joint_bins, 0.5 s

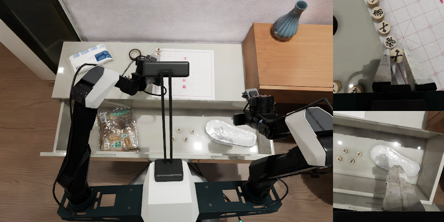R joints 6 61 -10 -23 -4 -3, 236 -318 371, 48 4 -88, 9 -100 0, 0. L joints -37 118 -78 -25 18 9, 472 42 316, 62 -30 -73, -44 -90 0, 24. Camera -27 -2 1230, 32 0 -95, -4 -100 -1

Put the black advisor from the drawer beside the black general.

128 128 128 128 128 128 0 130 135 127 123 126 128 98
